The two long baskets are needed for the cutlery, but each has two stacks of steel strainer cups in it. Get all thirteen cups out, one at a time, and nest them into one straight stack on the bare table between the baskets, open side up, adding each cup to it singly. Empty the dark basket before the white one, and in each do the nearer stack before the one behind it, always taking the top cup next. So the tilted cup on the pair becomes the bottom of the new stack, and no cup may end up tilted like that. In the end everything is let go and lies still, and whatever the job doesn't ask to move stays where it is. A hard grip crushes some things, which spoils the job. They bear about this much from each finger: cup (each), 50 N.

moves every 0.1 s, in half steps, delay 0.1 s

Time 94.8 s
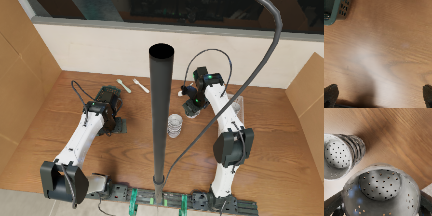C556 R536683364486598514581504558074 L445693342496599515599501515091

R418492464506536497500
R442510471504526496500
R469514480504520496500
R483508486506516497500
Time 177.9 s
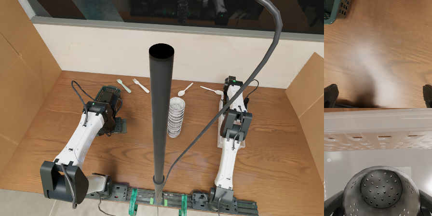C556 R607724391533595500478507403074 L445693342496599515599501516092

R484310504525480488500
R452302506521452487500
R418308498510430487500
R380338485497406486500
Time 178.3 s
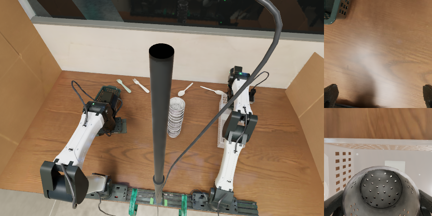C556 R604698389535593513493516402074 L445693342496599515599501516092

R360364485494392486500
R360380474493384487500
R365388466493380487500
R372396461498376487500
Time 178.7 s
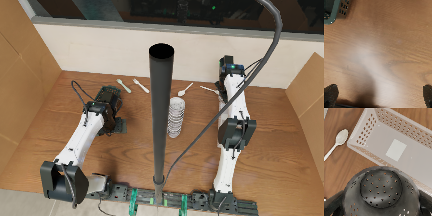C556 R583678387530591529546512412074 L445693342496599515599501516092

R374400460503374489500
R375400456506372489500
R374398451508372489500
R369400444510372490500
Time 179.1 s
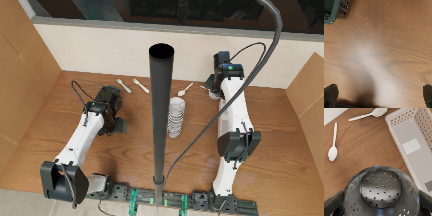C556 R566663381513588545588510454074 L445693342496599515599501516092

R365400437510370490500
R355398436516376493500
R347396436523380494500
R340424435517400497500
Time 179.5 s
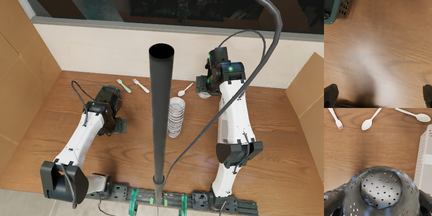C556 R547651372491588547599504512074 L445693342496599515599501516092

R341446436513420498500
R369488444500450500500
R399520451489472497500
R436536462483488497500
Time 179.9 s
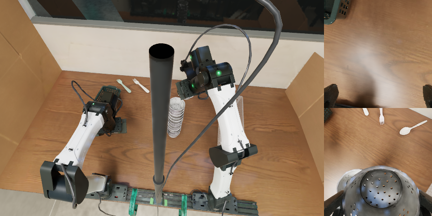C556 R526645364477586546590501544074 L445693342496599515599501516092

R457544472480496494500
R479534485484500496500
R487522490490502499500
R490516493492500500500
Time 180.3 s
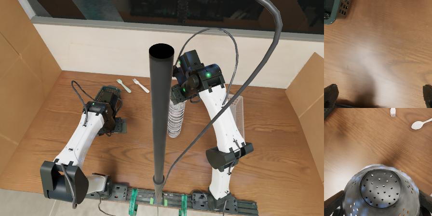C556 R522649361478589540589502545074 L445693342496599515599501516092

R490512493493500501500
R487508493
R487508493
R489508494
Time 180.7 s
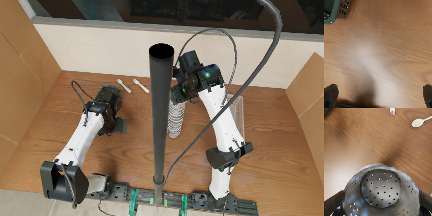C556 R521650361478589539589502545074 L445693342496599515599501516092

R491508494
R494506497
R497504497
hold
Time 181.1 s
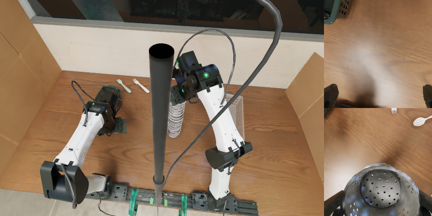C556 R521651360478590538589503545074 L445693342496599515599501516092

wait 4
R499506499497498500500
R499512499496498499500
R497514500
R499514501496500499500
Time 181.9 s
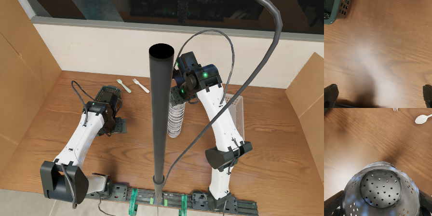C556 R521652360478591536589504545074 L445693342496599515599501516092

R497514503496500499500
R499510504
R499512504496500499500
R499514504
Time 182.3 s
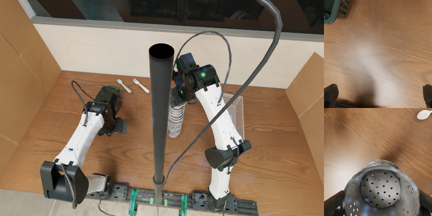C556 R521654360479592534589504545074 L445693342496599515599501516092

R499510504
R500508503500500500500
R499502504503500500500
R499500504
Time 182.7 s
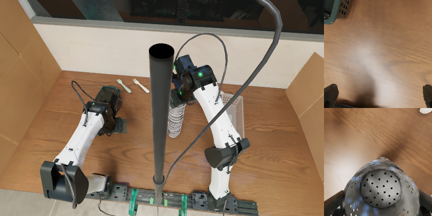C556 R520658360481593530589504545074 L445693342496599515599501516092

R500500503503500500500
R500500500
hold
hold
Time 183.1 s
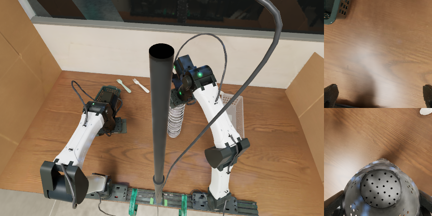C556 R520658360480593531589504545074 L445693342496599515599501516092

hold
R500500500500500500518
R500500500500500500518
R501496501501500501510
R501494501
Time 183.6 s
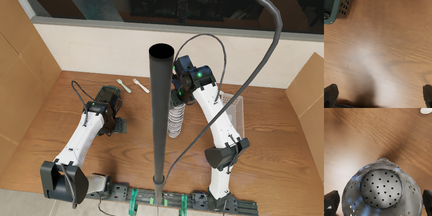C556 R520659360481593530589504545091 L445693342496599515599501516092

R501488499
R503482497
R507466487510500504500
R510454482516500507500
R522448457523500511500
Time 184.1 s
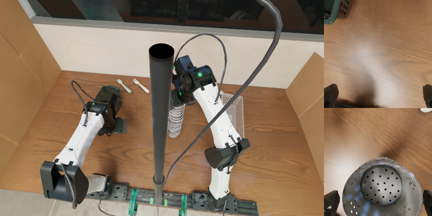C556 R521658359480593530589504545091 L445693342496599515599501516092

R532440433528500514500
R538444422528500514500
R536454426526500514500
R526474447516500510500
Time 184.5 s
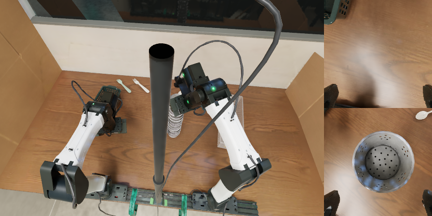C556 R525651348474586544589503546091 L445693342496599515599501516092

R518486465509500506500
R510492484506500503500
R506492494
R504488499
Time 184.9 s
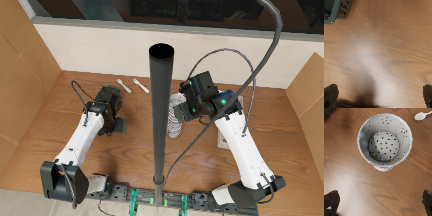C556 R527651344473585545589504546091 L445693342496599515599501516092

R504486499506500503500
R504486499506500503500
R504486499506500503500
R503488497
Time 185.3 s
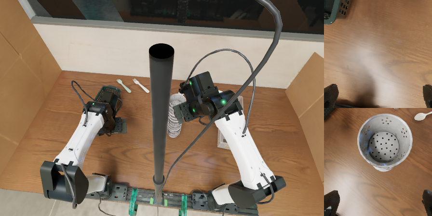C556 R527650344473584546589504546091 L445693342496599515599501516092

R503492497
hold
hold
hold
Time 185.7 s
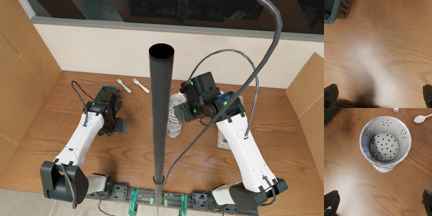C556 R527649343472584547589504546091 L445693342496599515599501516092

hold
hold
hold
hold
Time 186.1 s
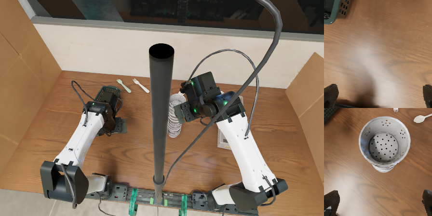C556 R527649344472584547589504546091 L445693342496599515599501516092

hold
hold
hold
hold
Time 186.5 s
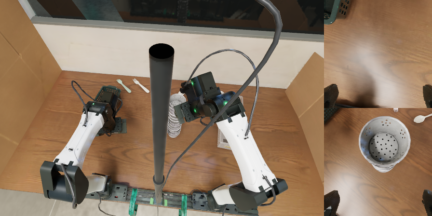C556 R527649344472584547589504546091 L445693342496599515599501516092

hold
hold
hold
hold
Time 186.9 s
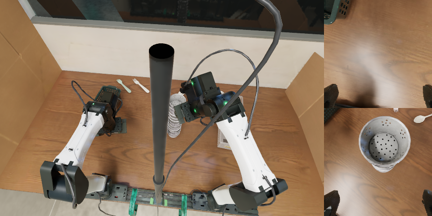C556 R527649344472584547589504546091 L445693342496599515599501516092

done
